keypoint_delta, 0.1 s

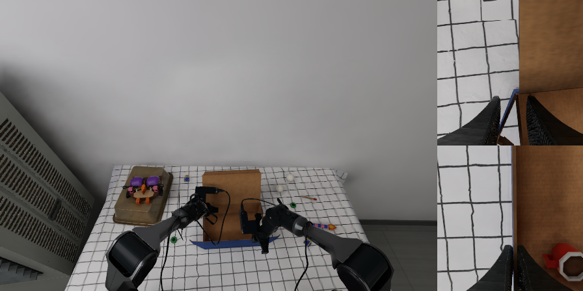R 146 849 288, -21 98 -2, -6 0 100, 3. L -69 845 413, 2 91 42, 100 0 -5, 22. Camera 936, 0 73 69, 100 0 0

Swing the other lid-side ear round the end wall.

R501510498501500504502500495 L512505498487502500496502493
